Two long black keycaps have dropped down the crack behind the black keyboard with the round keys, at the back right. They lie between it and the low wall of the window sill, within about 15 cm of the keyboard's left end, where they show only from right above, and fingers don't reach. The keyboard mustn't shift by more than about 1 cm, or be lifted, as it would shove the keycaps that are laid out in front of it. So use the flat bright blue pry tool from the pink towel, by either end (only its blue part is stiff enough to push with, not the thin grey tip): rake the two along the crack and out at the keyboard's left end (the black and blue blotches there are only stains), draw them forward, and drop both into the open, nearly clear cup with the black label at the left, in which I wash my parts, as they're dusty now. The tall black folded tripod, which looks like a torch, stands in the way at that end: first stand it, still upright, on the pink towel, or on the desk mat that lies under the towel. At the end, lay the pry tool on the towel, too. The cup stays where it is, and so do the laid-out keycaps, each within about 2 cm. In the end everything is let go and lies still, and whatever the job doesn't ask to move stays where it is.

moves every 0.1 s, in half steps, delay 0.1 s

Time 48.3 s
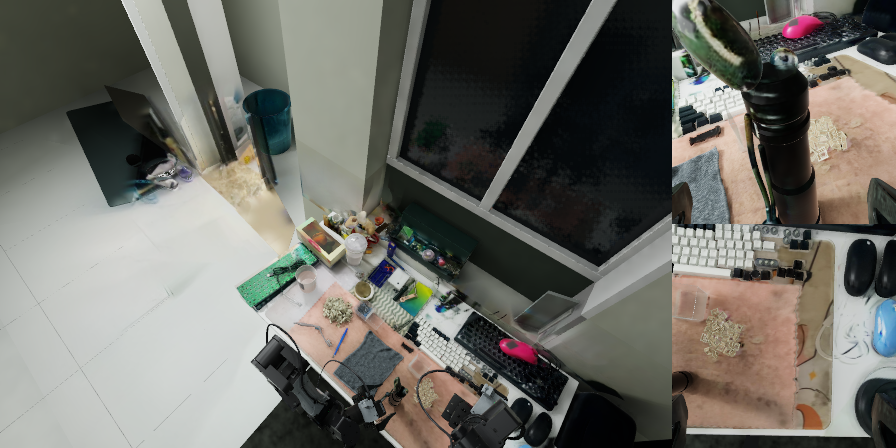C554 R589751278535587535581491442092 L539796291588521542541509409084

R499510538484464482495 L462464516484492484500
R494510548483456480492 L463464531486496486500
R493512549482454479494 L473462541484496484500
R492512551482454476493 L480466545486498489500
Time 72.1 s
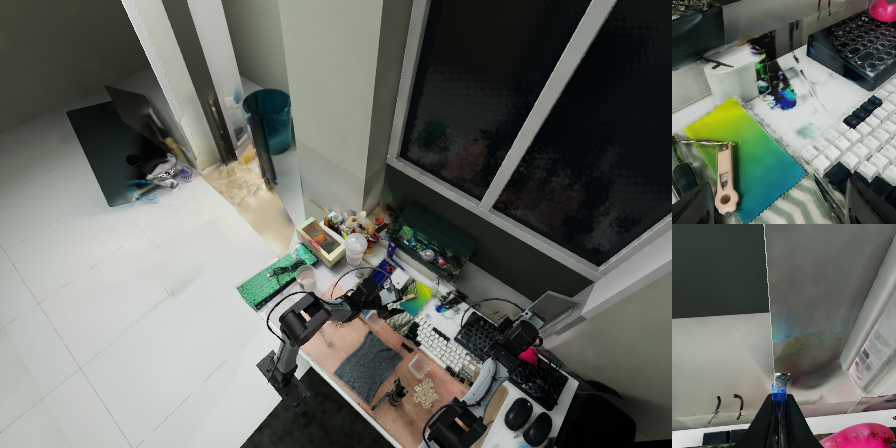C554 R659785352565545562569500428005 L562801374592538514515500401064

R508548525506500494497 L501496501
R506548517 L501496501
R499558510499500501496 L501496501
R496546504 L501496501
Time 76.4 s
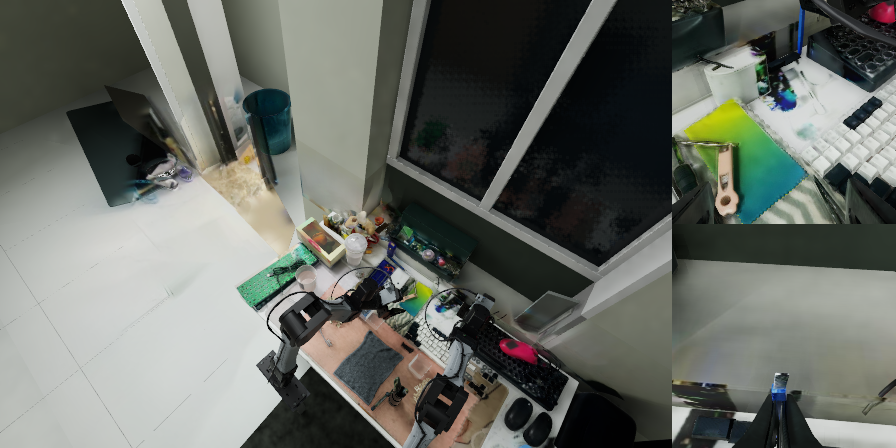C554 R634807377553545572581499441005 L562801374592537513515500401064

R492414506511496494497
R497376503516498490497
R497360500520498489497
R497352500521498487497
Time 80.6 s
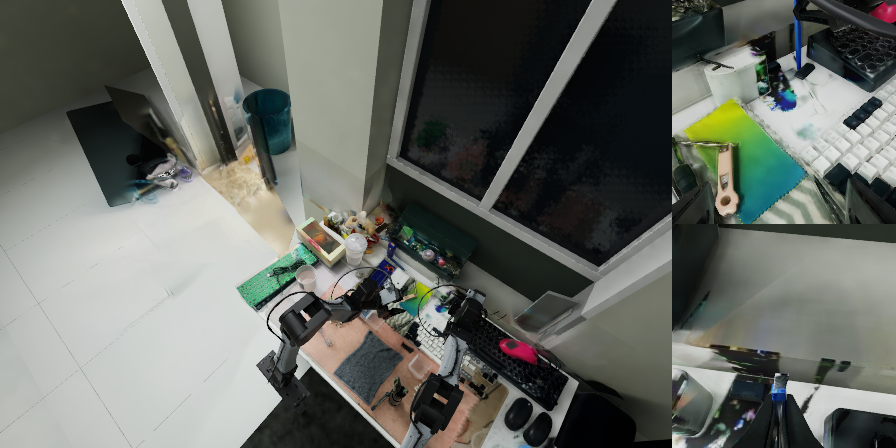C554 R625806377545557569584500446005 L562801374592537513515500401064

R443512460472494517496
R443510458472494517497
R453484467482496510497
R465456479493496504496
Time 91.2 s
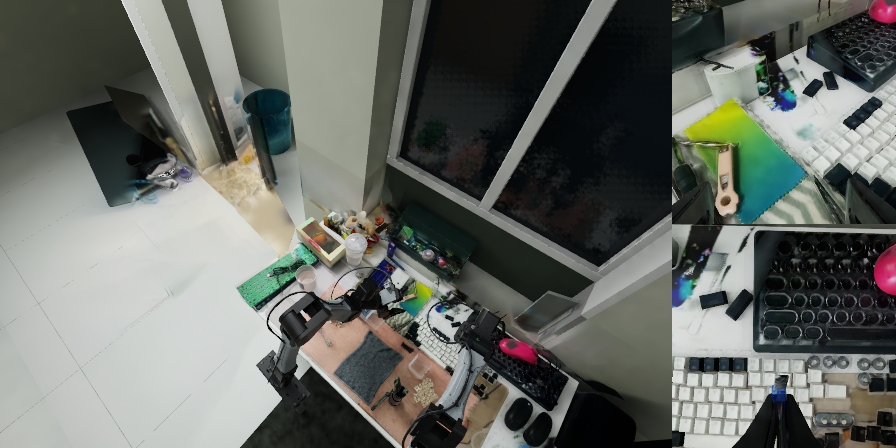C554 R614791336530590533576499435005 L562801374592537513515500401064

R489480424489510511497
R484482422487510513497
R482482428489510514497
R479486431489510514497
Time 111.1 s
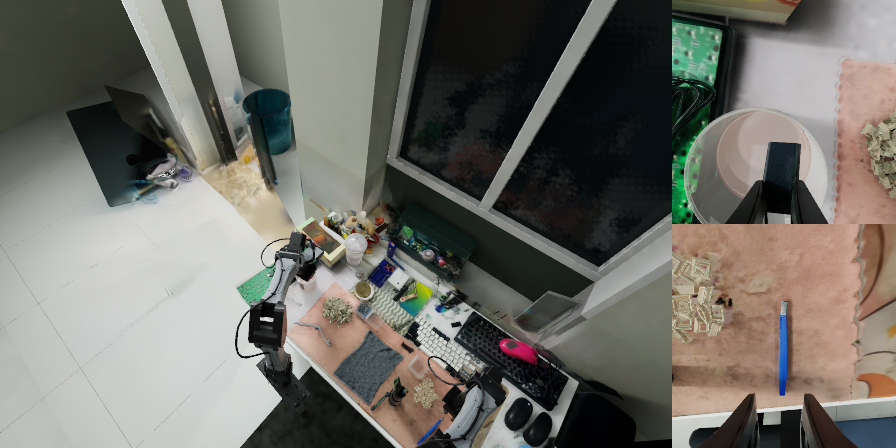C554 R589804282484598488564501423024 L472796404521594528581499441015

L479506504
L492496506503502500529
L493492504503502500529
L493492504503502500521
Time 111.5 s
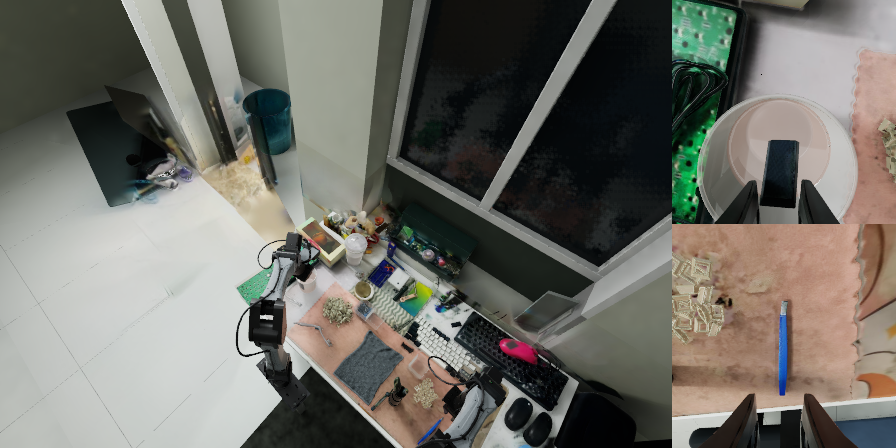C554 R589804282484598488564501423024 L470797404520594527582499443042

L493492504
L493492504
L493492504
L500470508511504500500
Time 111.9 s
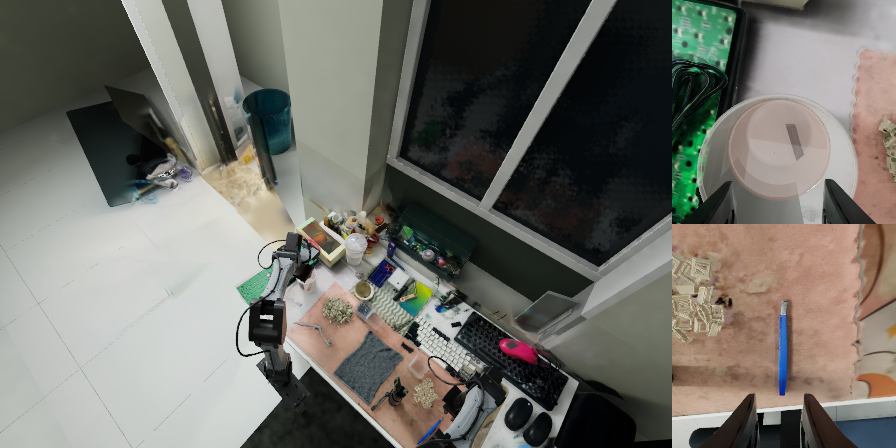C554 R589804282484598488564501423024 L470797404520594527582499443042

L507448513517506500500
L520410514528508497500
L530374518541510496500
L531360517544510496500
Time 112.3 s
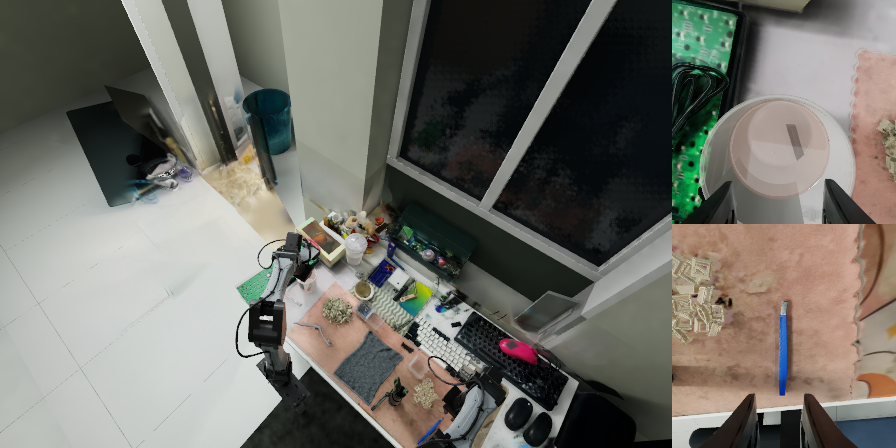C554 R589804282484598488564501423024 L471793404521593531581502441042

L528372514541510496500
L516412510528506497500
L508442508518504499500
L506454508516502499500
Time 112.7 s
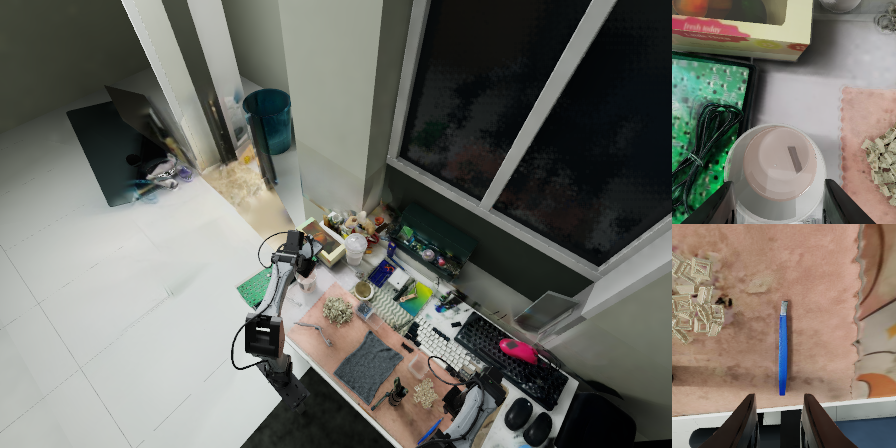C554 R589804282484598488564501423024 L474782405523588541579507439042

L504454510516502499500
L506454508514502500500
L506454508513502499500
L506454508513502499500
L503456508513502499500
L504458507513502499500
L504458507513502499500
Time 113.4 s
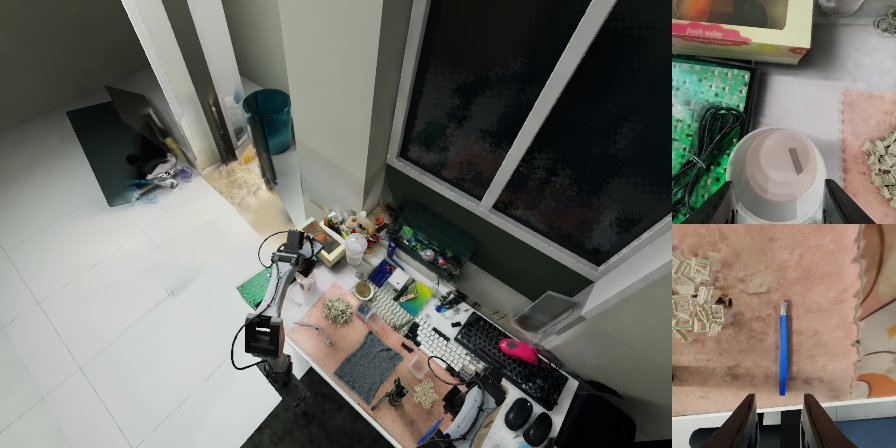C554 R589804282484598488564501423024 L474782405523588542579508439042

L504458507513502499500
L504458507513502499500
L503458506513502499500
L503462506511502500500
L503472503508502500500
L501482501
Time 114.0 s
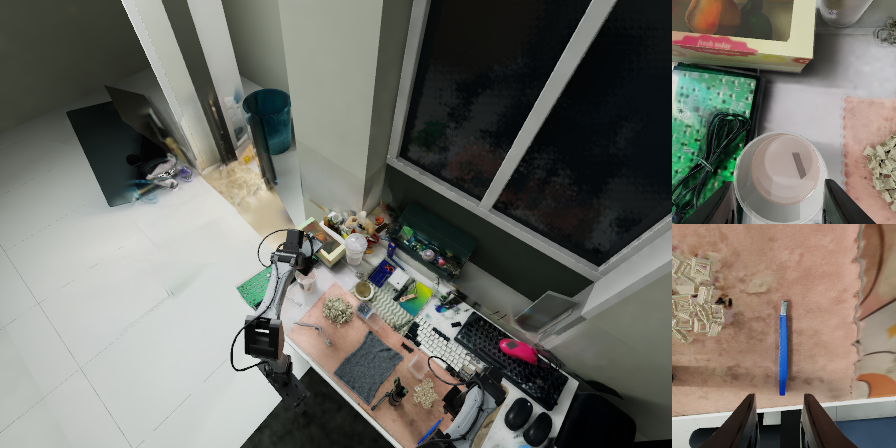C554 R589804282484598488564501423024 L475779406524586545579510439042

L500486500
L500486500
L500486500
L500486500
L500486500
L500486500
L501488501
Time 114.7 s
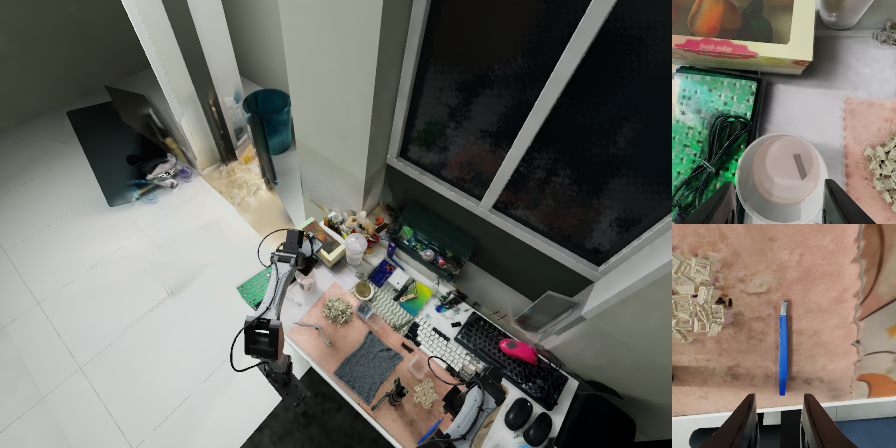C554 R589804282484598488564501423024 L475778406524586545578510439042

L501494501
hold
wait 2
L530502487500504497500
L557504477501508496500
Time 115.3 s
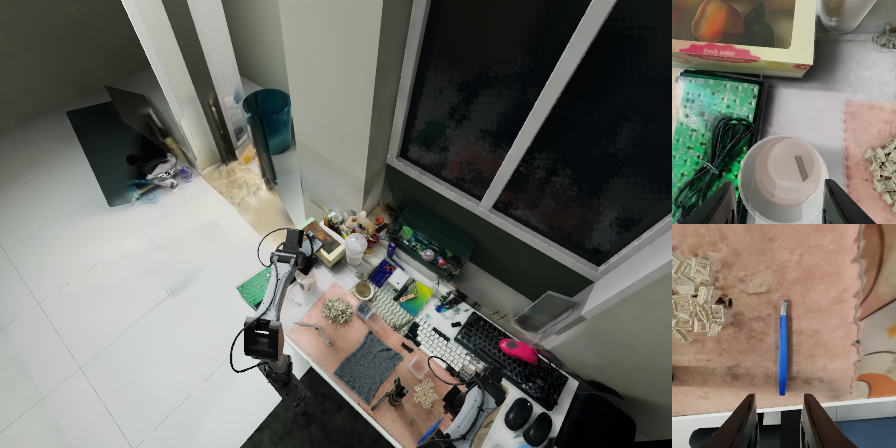C554 R589804282484598488564501423024 L476777406525585546578511438042

L575508467501510493500
L575520462497506492500
L572532459493504493500
L548534469492498494500
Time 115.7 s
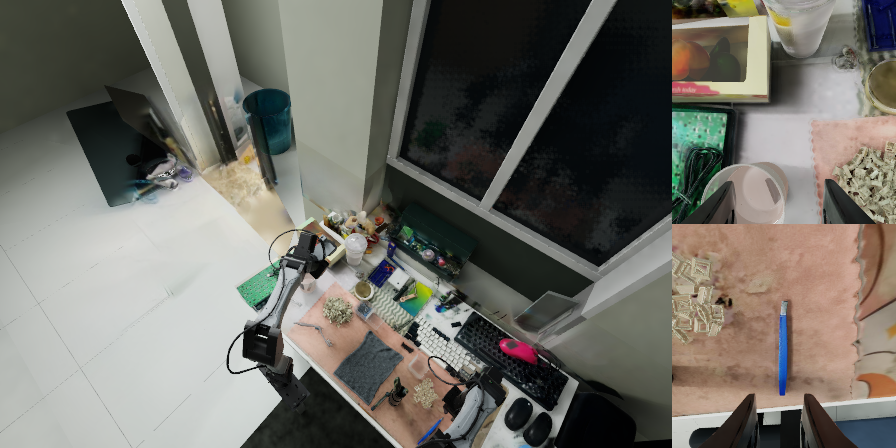C554 R589804282484598488564501423024 L490775401532582547572511431042

L548532469493498496500
L555530467494500494500
L569530462494502494500
L547530470493500496500
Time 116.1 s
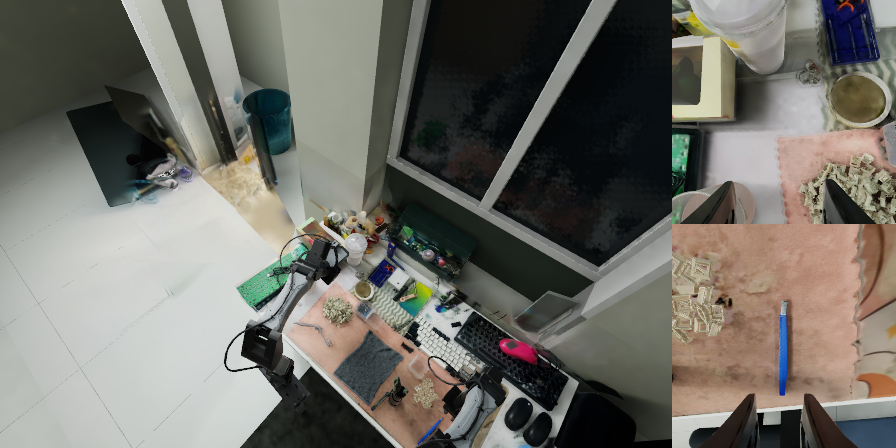C554 R589804282484598488564501423024 L502776396537581546568509428042

L545532472493498496500
L552532470494500494500
L569534462494502494500
L547534470492500497500
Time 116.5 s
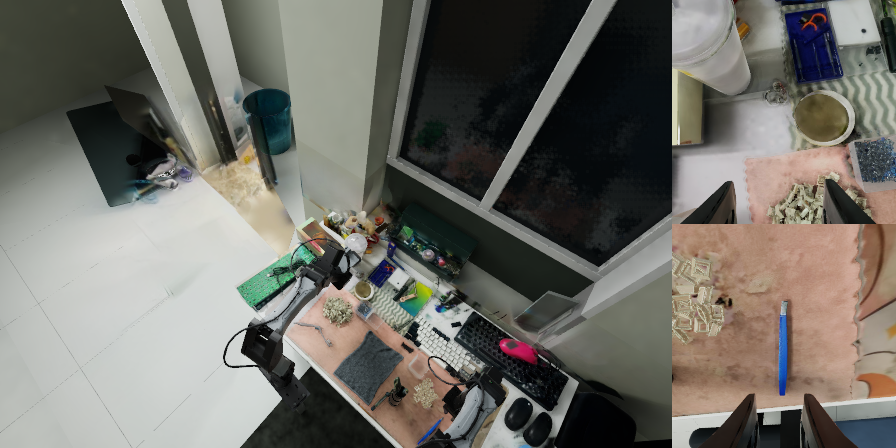C554 R589804282484598488564501423024 L513777392543578545565508424042

L545538472490498499500
L554542472492500497500
L568548466492502497500
L547554473489500503500
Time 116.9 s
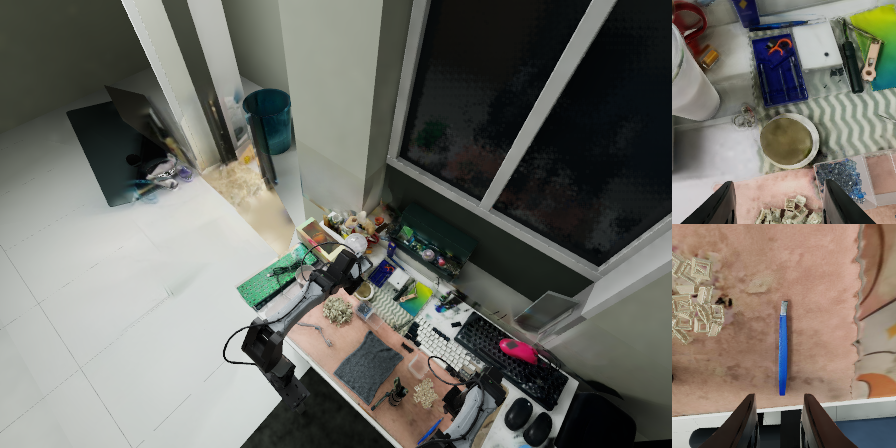C554 R589804282484598488564501423024 L524775387550575544561506421042

L545558475487500504500
L555554476492500503500
L569552470492502500500
L549548479493500501500
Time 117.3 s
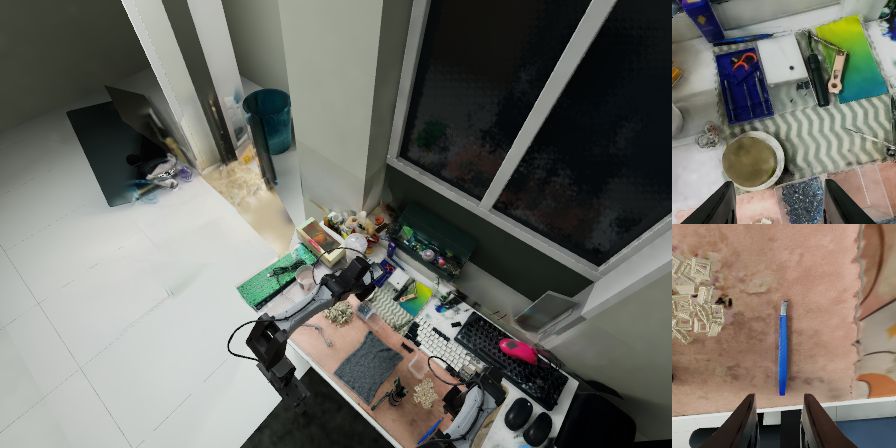C554 R589804282484598488564501423024 L534778381553575540557504418042

L549542482493498501500
L558538482494500500500
L574538475496504499500
L558530484
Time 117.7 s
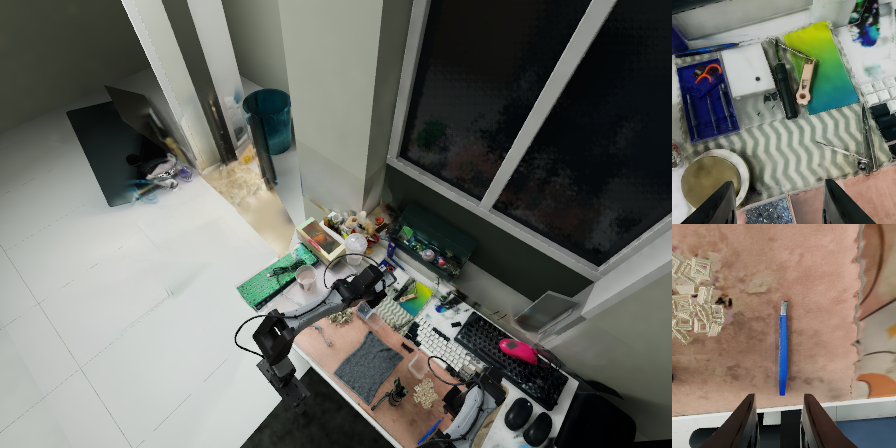C554 R589804282484598488564501423024 L544782376556574537553503416042

L559524489497500497500
L568522492499502496500
L582526486499504496500
L559530489
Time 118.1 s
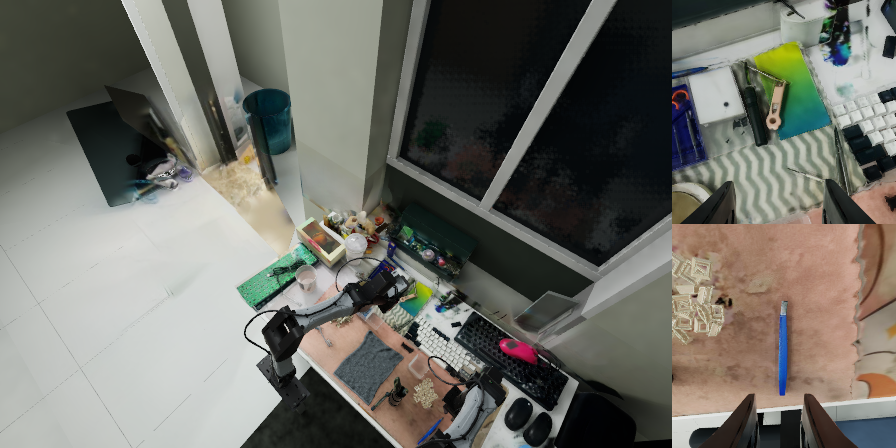C554 R589804282484598488564501423024 L556782373560572535549502413042

L559532492497502497500
L568530494499504496500
L582534489499508496500
L562538489496506499500
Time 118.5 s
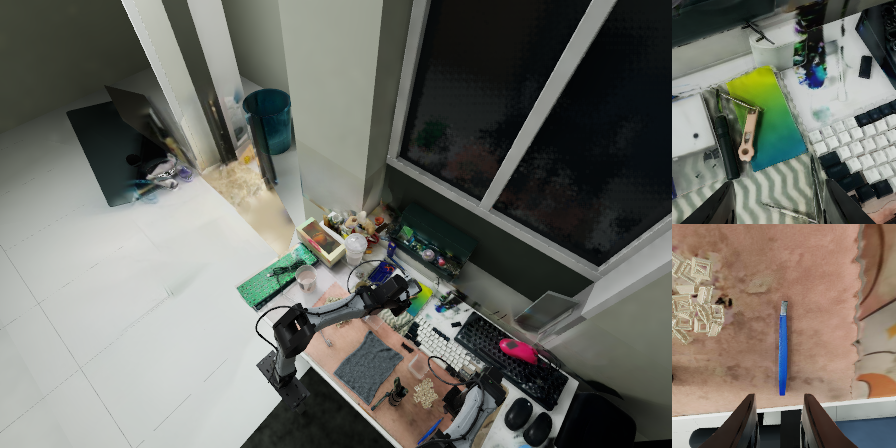C554 R589804282484598488564501423024 L567783370564569533545501411042

L562542489497506497500
L571542492497508494500
L583546490499512493500
L561548490497510497500
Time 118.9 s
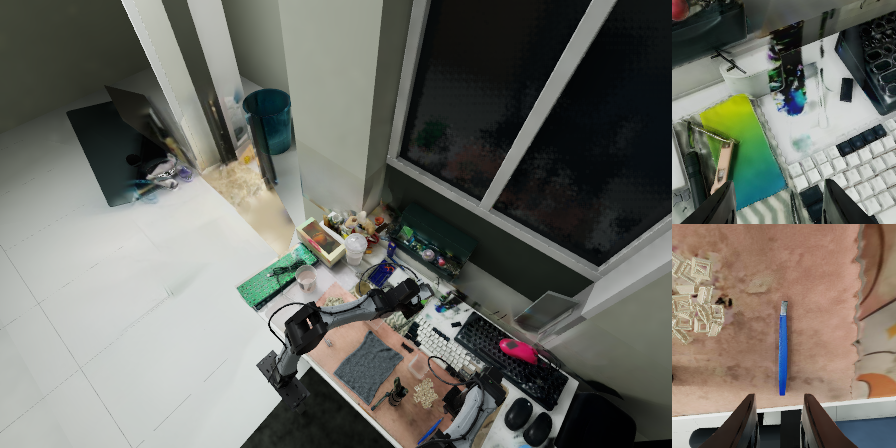C554 R589804282484598488564501423024 L578786369569565532541501409042

L561554490499512499492
L571554492499514496492
L583560490501518493500
L559560489499516499500
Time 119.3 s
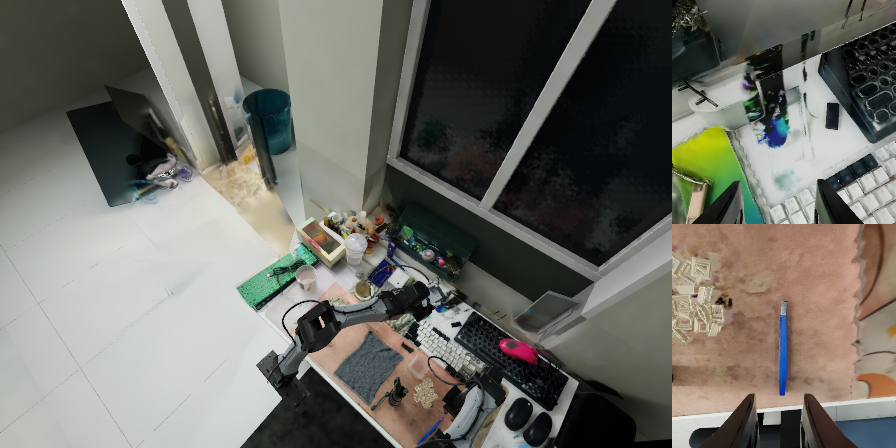C554 R589804282484598488564501423024 L590790368574560529536500407035

L554568486499518501500
L562568486500518497500
L572576484501520496500
L552576482499516501500
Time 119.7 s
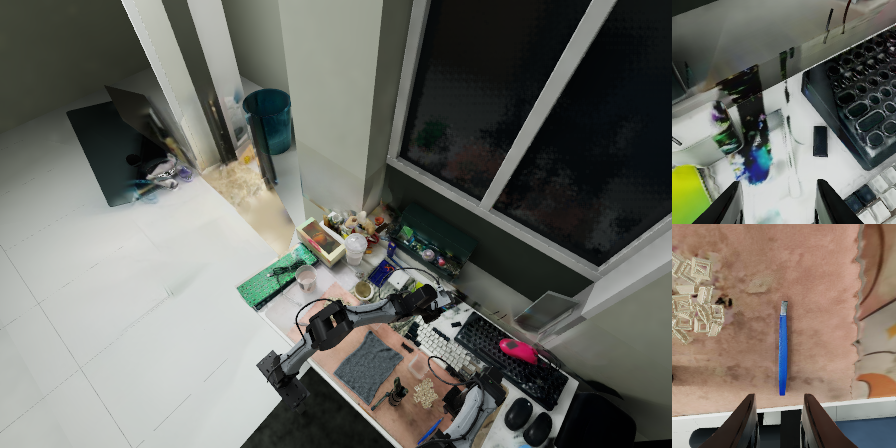C554 R589804282484598488564501423024 L598794368578557525529501404035

L541586479497514506500
L537582480497512506500
L535584482496510507500
L530586482494510508500
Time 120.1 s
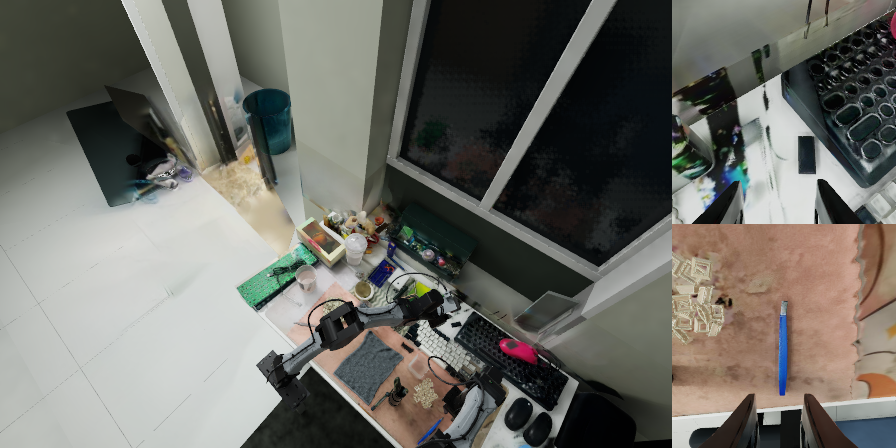C554 R589804282484598488564501423024 L606804365579558520523501403035

L523574486496508507500
L516566487496506507500
L511560489496506507500
L510558487496506507500
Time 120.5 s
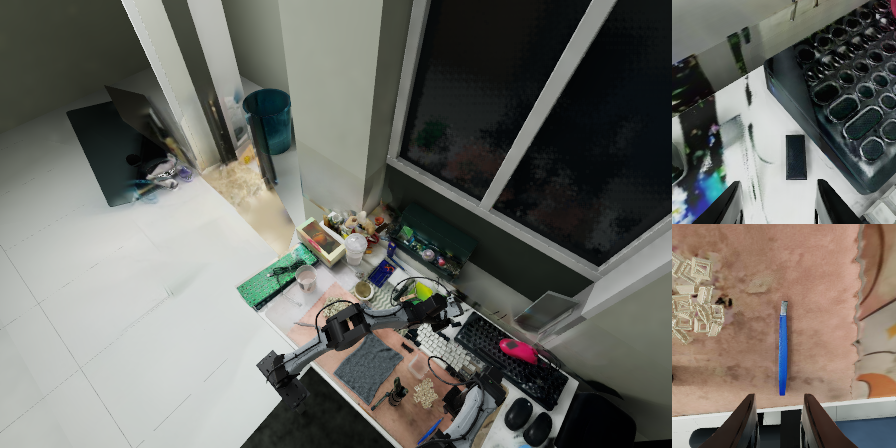C554 R589804282484598488564501423024 L609809363579559518521501402035

L507560487496504507500
L504560487494504508500
L506560489494504508500
L504560490494504508500
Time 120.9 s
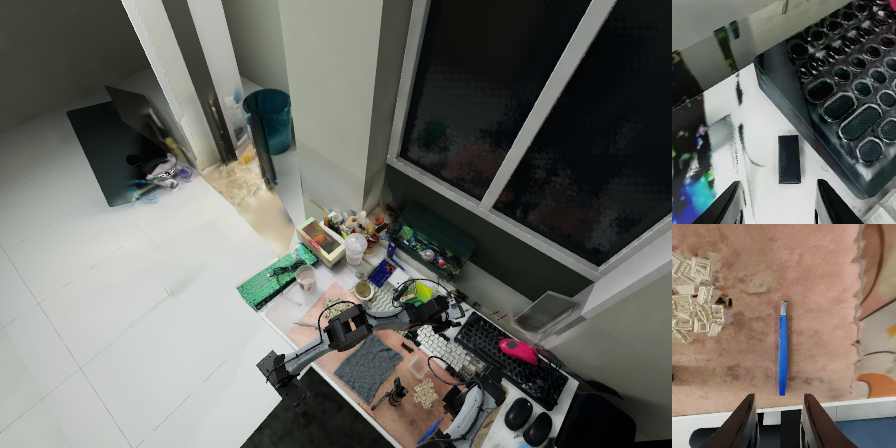C554 R589804282484598488564501423024 L610812362579559517520501402035

L501558490494504508500
L499556490494504508500
L497552492494502508500
L497548492496502507500
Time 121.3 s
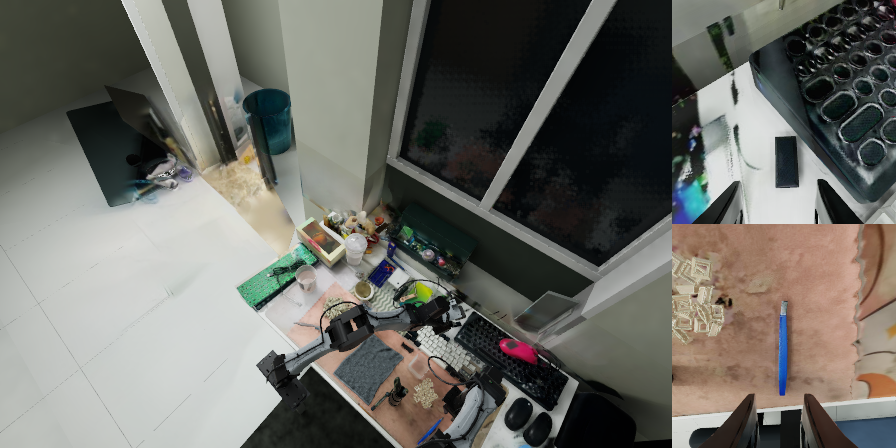C554 R589804282484598488564501423024 L611813362578560516519501402035

L497546492496502507500
L496548493496502507500
L494548494496502507500
L496548496496502507500
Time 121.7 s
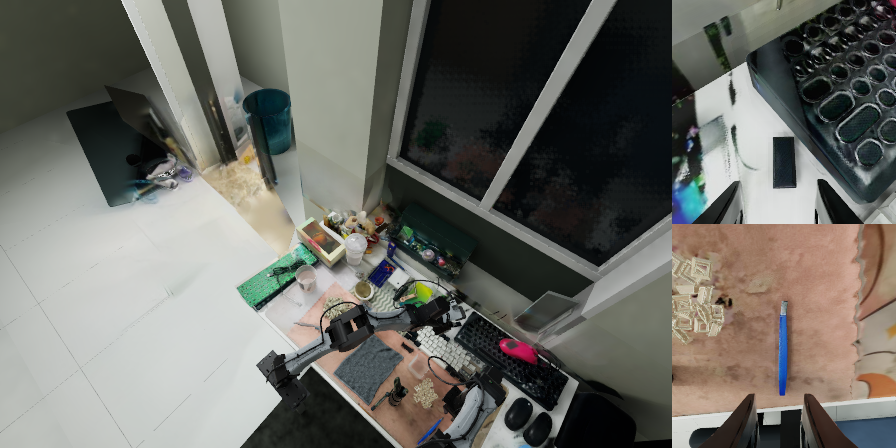C554 R589804282484598488564501423024 L611813362579560516519501402035

L496548496496502507500
L496548496496502507500
L496548496496502507500
L496548496496502507500
L496540496496502507500
L497524497
L499506499
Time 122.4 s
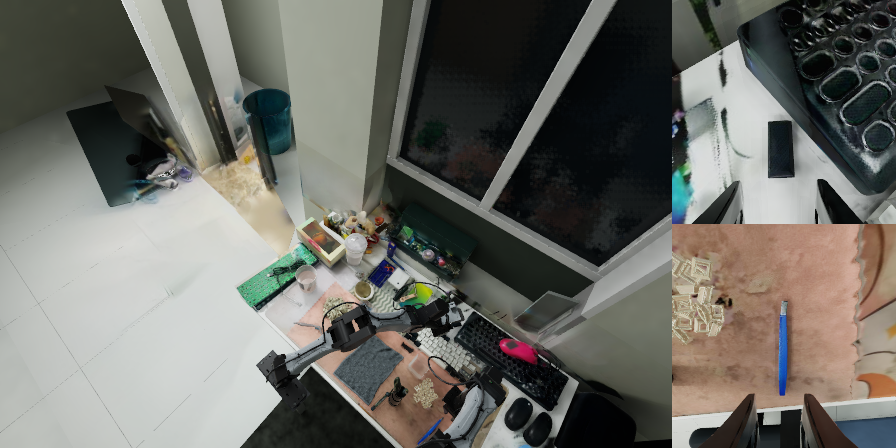C554 R589804282484598488564501423024 L611819361577563514519500402035

hold
hold
L510510501500500497500
L520518503500500494500
L518520504
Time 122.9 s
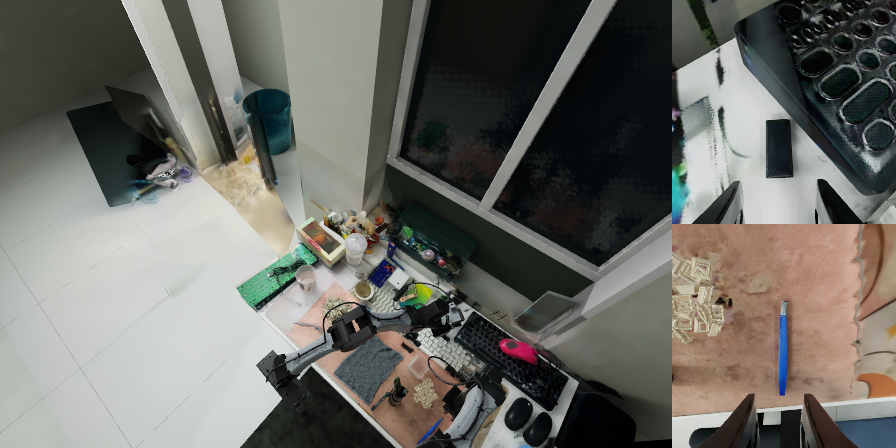C554 R589804282484598488564501423024 L612820362578561514518500402035

L516524501
L516516501
L517512503500500494500
L514508500
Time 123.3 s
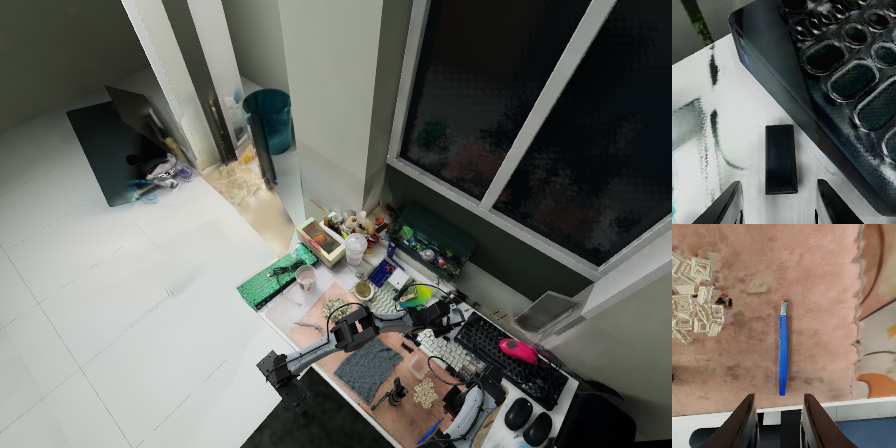C554 R589804282484598488564501423024 L614824362578561514518500402035

L510512499
L510512499
L513512499
L513512499
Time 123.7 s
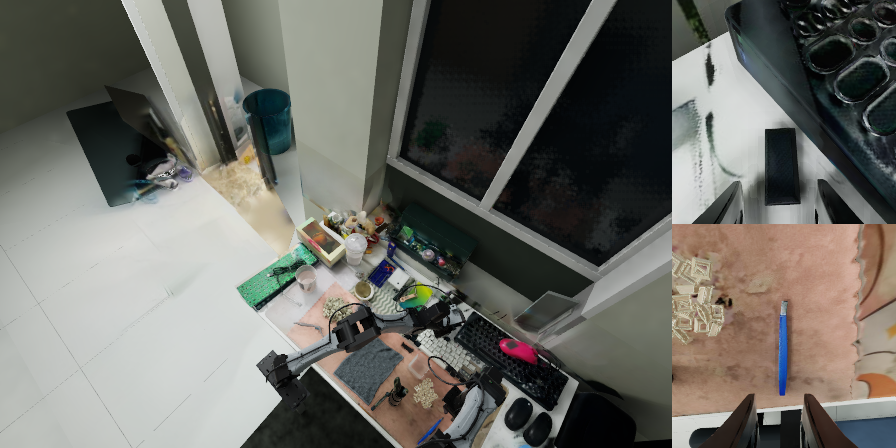C554 R589804282484598488564501423024 L615826363578561514518500402035

L510508499
L506504497
L503504497
L503504497
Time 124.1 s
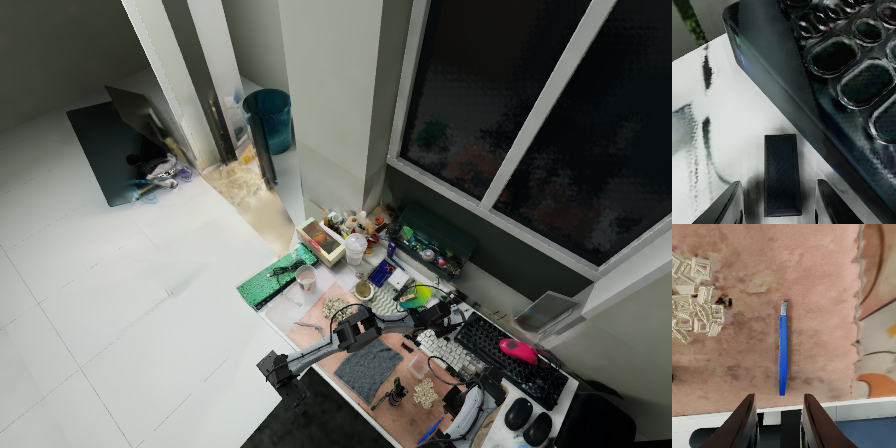C554 R589804282484598488564501423024 L616827363579560514518500402035

L503504497
L503504497
L503504497
L503504497
L503504497
L503504497
L500504497
L499504499
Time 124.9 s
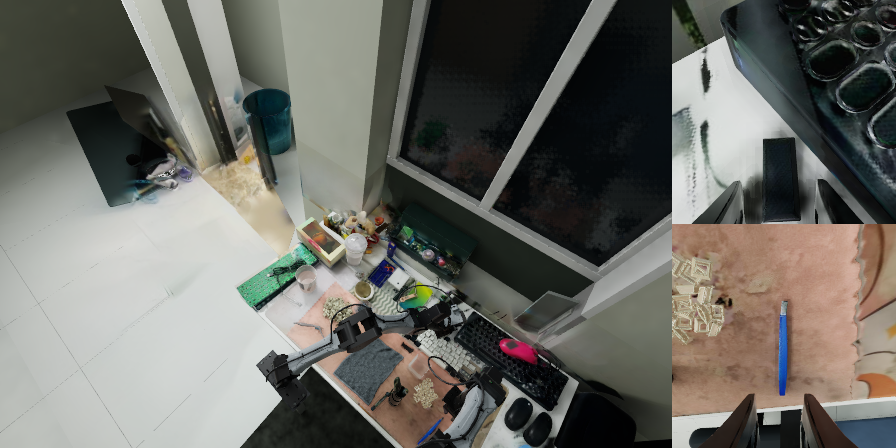C554 R589804282484598488564501423024 L616827363579560514518500402035

L499504499
L499506499499498501465
L499504499499498501465
L499506499499498501487
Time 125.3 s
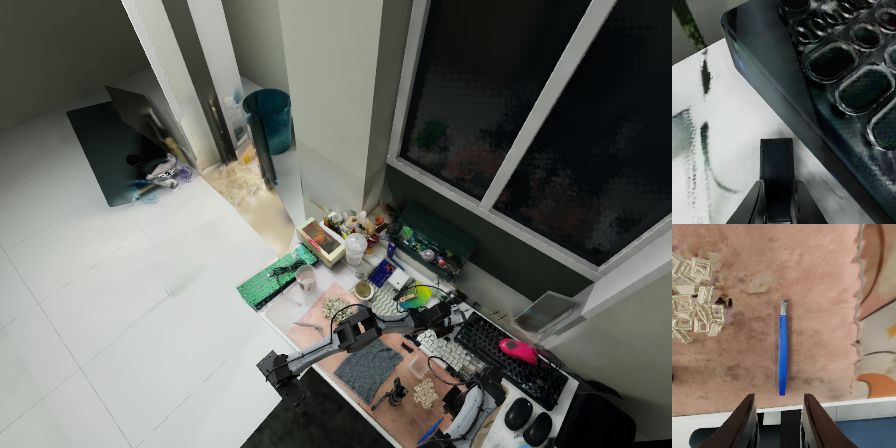C554 R589804282484598488564501423024 L617827362579560514518500402014

L497504500499498501486
L497504500499498501486
L497506500
L497504500
L497504500
L497504500
L497504500
L497504500
L497504500
L497504500
L497504500
L497504500
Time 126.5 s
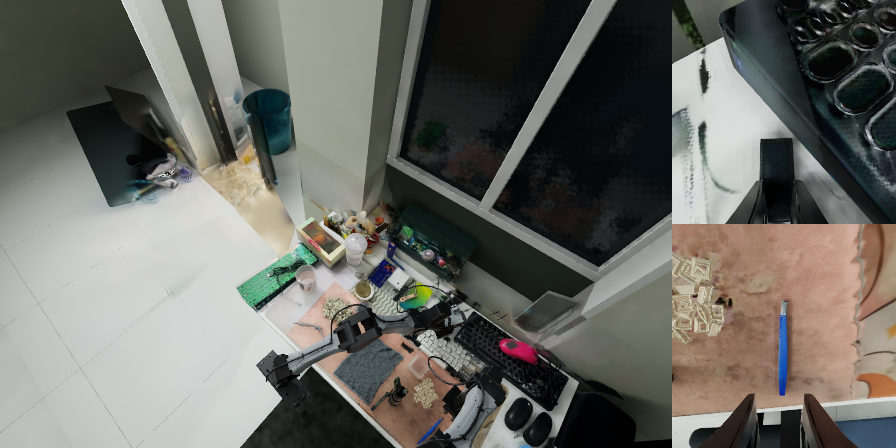C554 R589804282484598488564501423024 L617827362579560514518500402014

L497504500
L497504500
L497504500
L499476504501498499490
L501448510503498494490
L501404516504498487490
L500358523507496482490
L484324527507492482490
L484342524507492482490
L473344524506490483490
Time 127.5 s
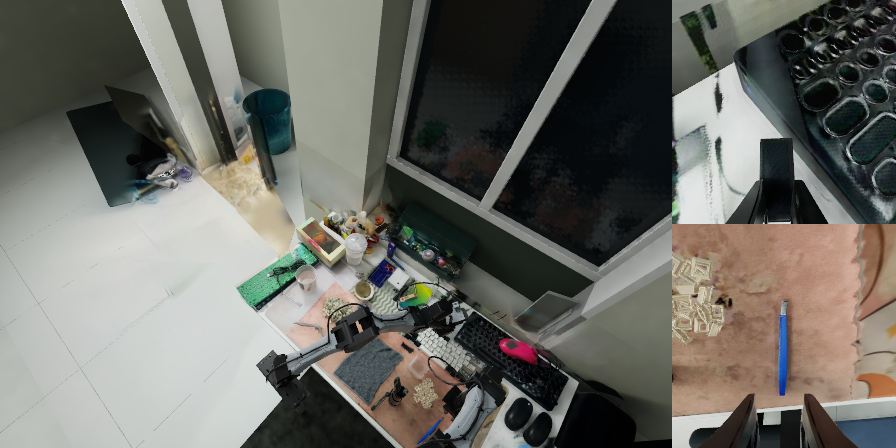C554 R589804282484598488564501423024 L616813363581556516519500402014

L448376524500486494490
L425390524497482503490
L414386527499478501490
L409382528500476500490
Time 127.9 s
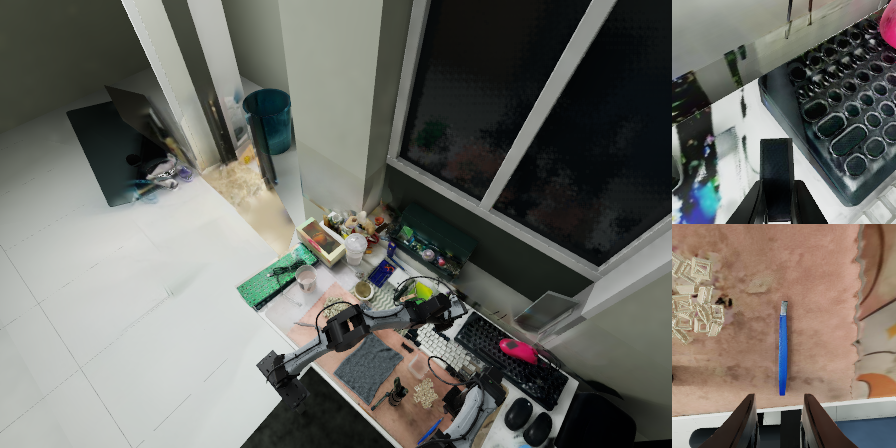C554 R589804282484598488564501423024 L609803362578559519524499403014

L407394525500476500490
L407406525501476501490
L422426524501480501490
L421434525501482501490
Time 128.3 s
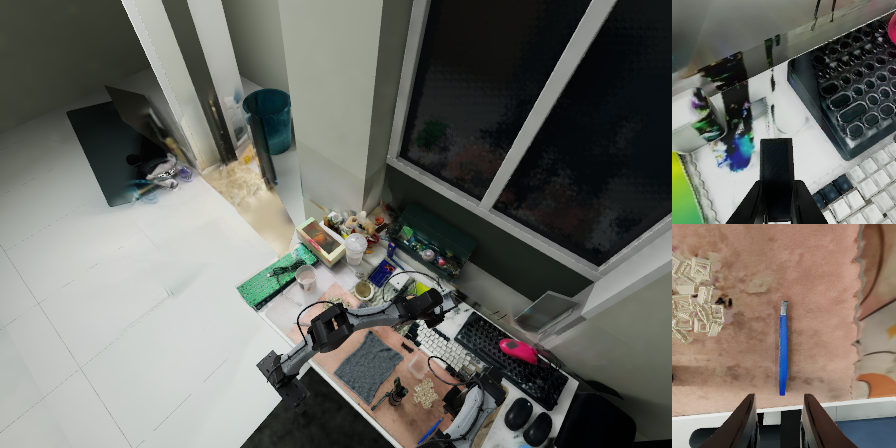C554 R589804282484598488564501423024 L594792363572564526534499406014

L414440527500482503490
L412442528500482503490
L412438531501482499490
L408442530501484499490
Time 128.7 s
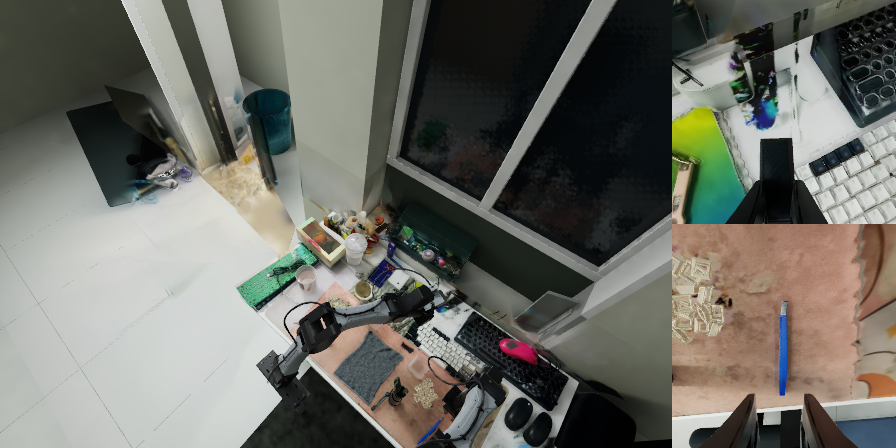C554 R589804282484598488564501423024 L583788365567568529541499409015

L402450530500484503490
L401458531500484503490
L401462534500484503490
L400466533500486503490
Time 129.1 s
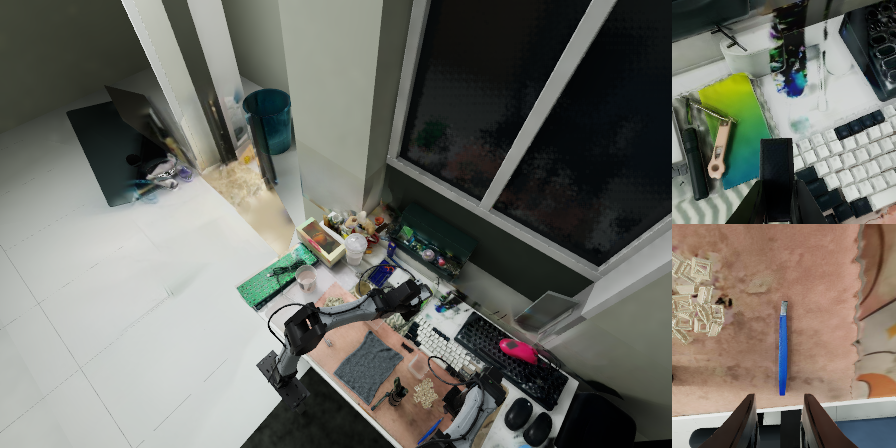C554 R589804282484598488564501423024 L568786369561572532548499412015

L428468524500490500490
L428470524501492499490
L421476525500492503490
L405480533499492504490
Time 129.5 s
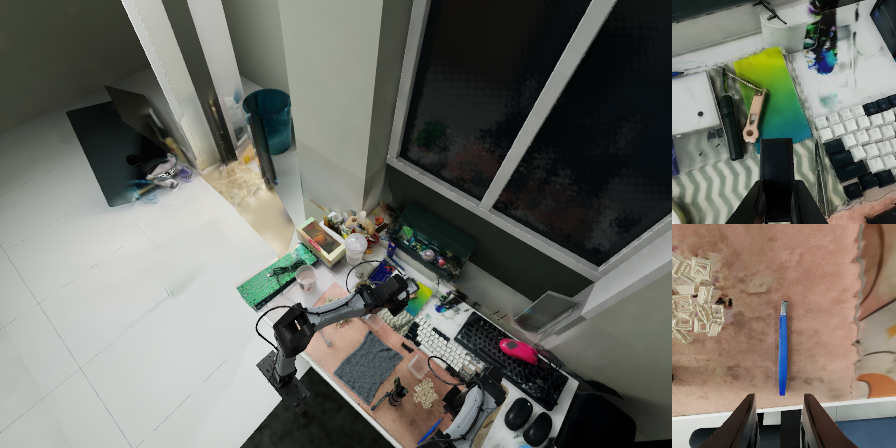C554 R589804282484598488564501423024 L557785373555576535554499416015

L434474524
L434474521503498500490
L426480520500498503490
L409482528499496504490
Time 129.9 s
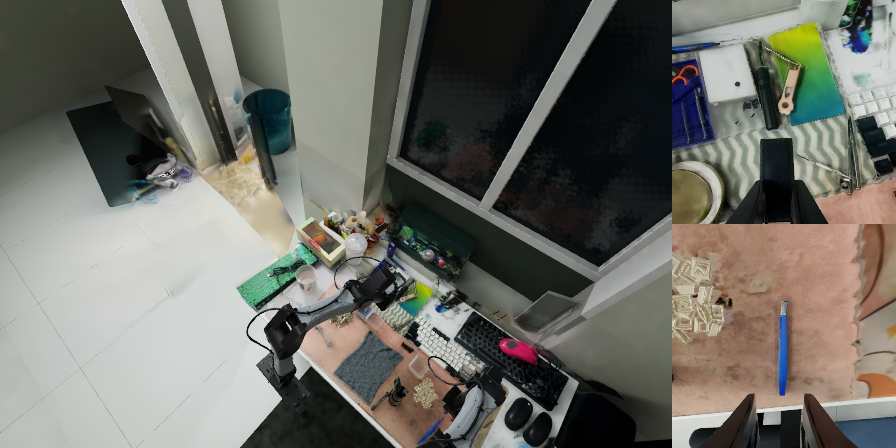C554 R589804282484598488564501423024 L546785377551578536558500419015

L434478521
L436478518501500501490
L428482518500500503490
L412484525499498504490
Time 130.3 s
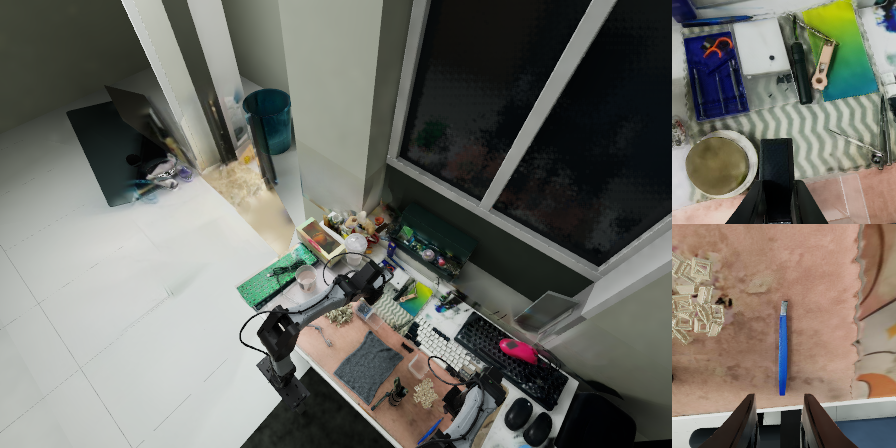C554 R589804282484598488564501423024 L535785382546581536562500421015

L436480518
L439480516501502501490
L429484517500502503490
L414484524500498503490
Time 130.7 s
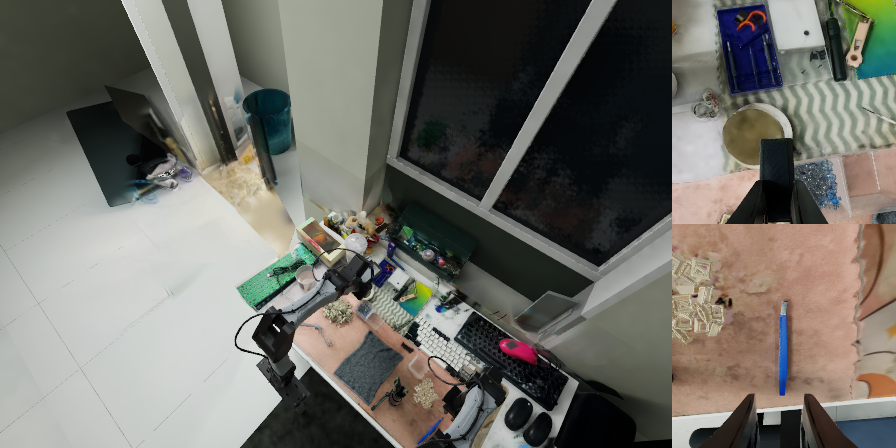C554 R589804282484598488564501423024 L524786387541584536565500424015

L438480517
L439482513501502501490
L432486514500502503490
L417484524501500504490
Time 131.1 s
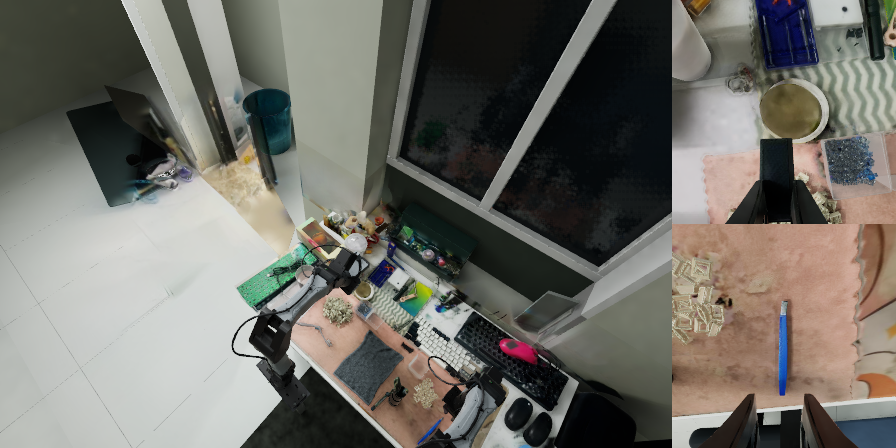C554 R589804282484598488564501423024 L513786391536586535568501427015

L441478517
L442476516504502501490
L436474518504502501490
L421472528504498501490
